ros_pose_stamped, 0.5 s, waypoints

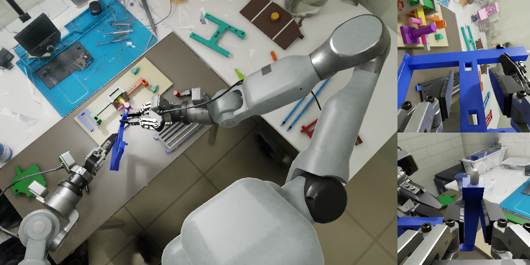R 444 63 222, 51 84 -17, 82 -54 -18, 18. L 417 120 193, 43 -84 -33, -5 -39 92, 39. Camera 98 34 1074, 22 -14 -96, -55 -84 0
right_pose: {position: {x: 0.4444, y: 0.0632, z: 0.2223}, orientation: {x: -0.699, y: -0.312, z: -0.528, w: 0.368}}
right_gripper: {position: 0.0178}
left_pose: {position: {x: 0.4169, y: 0.1204, z: 0.1927}, orientation: {x: 0.809, y: 0.102, z: 0.201, w: 0.543}}
left_gripper: {position: 0.0388}

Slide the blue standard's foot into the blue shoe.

right_pose: {position: {x: 0.4444, y: 0.0631, z: 0.2225}, orientation: {x: -0.699, y: -0.312, z: -0.528, w: 0.367}}
right_gripper: {position: 0.0000}
left_pose: {position: {x: 0.4030, y: 0.1395, z: 0.1980}, orientation: {x: 0.809, y: 0.102, z: 0.197, w: 0.544}}
left_gripper: {position: 0.0395}
